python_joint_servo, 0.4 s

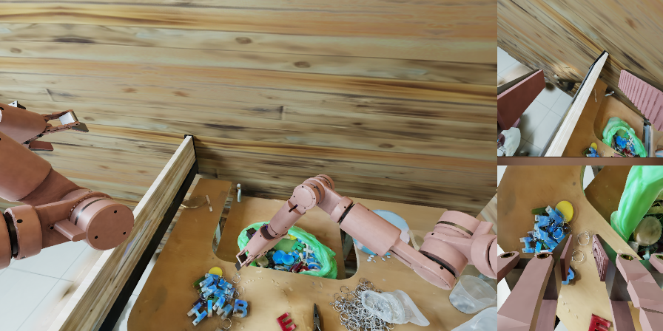R joints -45 94 59 -62 42 77 10, 437 12 78, 4 43 -90, 56 -76 -33, 24. L joints -158 -116 79 -136 50 136 2, 527 406 462, 79 -1 -62, 28 -88 37, 81. Torso joints 135. Base. Camera 57 0 743, 79 -1 -61, -1 -100 0
right.servo_j([-0.780, 1.642, 1.038, -1.074, 0.737, 1.349, 0.168])
right.gripper.move(0.024)
left.servo_j([-2.765, -2.024, 1.377, -2.379, 0.880, 2.368, 0.034])
left.gripper.move(0.081)
torso.move(0.135)
base.move(0.000, 0.000, 0.000)

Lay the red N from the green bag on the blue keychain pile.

right.servo_j([-0.772, 1.630, 1.042, -1.096, 0.745, 1.370, 0.177])
base.move(0.000, 0.000, 0.001)
